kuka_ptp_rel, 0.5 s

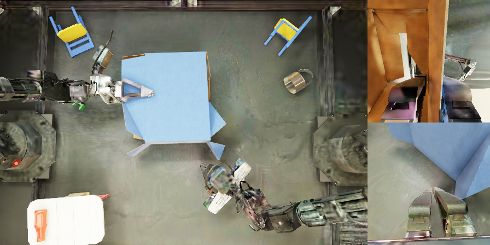R joints 30 16 37 100 -49 -47, -54 -56 46, 49 62 -61, 78 -62 0, 0. L joints 39 15 60 40 -79 -100, 133 86 143, 2 -100 0, 1 0 100, 3. Camera -11 -10 848, 10 1 -99, 1 -100 -1

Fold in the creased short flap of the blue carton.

R: PTP_REL {A1 -0.08, A2 -3.57, A3 6.05, A4 -2.19, A5 0.40, A6 3.27}
L: GRIP(0.0)
